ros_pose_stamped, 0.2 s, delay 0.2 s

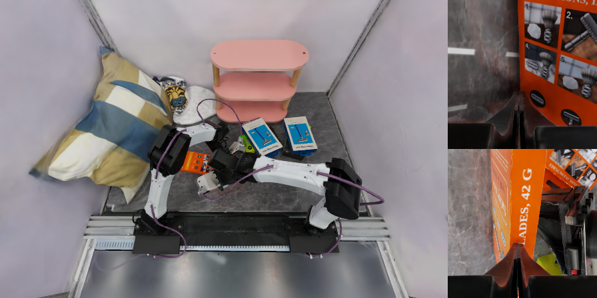R 188 29 114, 22 37 -90, 83 41 37, 0. L 231 33 17, -46 -50 -73, -71 -27 64, 0. Camera -113 17 855, 50 3 -87, 1 -100 -3
right_pose: {position: {x: 0.1881, y: 0.0287, z: 0.1143}, orientation: {x: -0.496, y: -0.840, z: -0.221, w: 0.000}}
right_gripper: {position: 0.0000}
left_pose: {position: {x: 0.2312, y: 0.0328, z: 0.0175}, orientation: {x: 0.795, y: -0.483, z: -0.073, w: 0.360}}
left_gripper: {position: 0.0000}

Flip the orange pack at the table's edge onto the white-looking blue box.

right_pose: {position: {x: 0.1842, y: 0.0290, z: 0.1082}, orientation: {x: -0.500, y: -0.840, z: -0.210, w: 0.012}}
left_pose: {position: {x: 0.2278, y: 0.0322, z: 0.0161}, orientation: {x: 0.796, y: -0.481, z: -0.079, w: 0.358}}
